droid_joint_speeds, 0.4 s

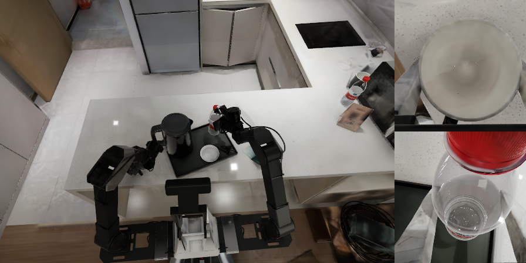R joints 17 132 -75 -29 12 -6, 542 -140 127, 75 44 -49, 49 -87 -3, 62. L joints -27 119 -59 25 44 -86, 334 293 85, 35 59 -73, 86 -51 1, 90. Camera -107 -22 1022, 54 -1 -84, -6 -100 -2

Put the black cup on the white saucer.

[0.00, 0.06, 0.06, -0.13, 0.00, 0.00, 0.78, 0.00, 0.00, 0.00, 0.00, 0.00, 0.00, 0.52]
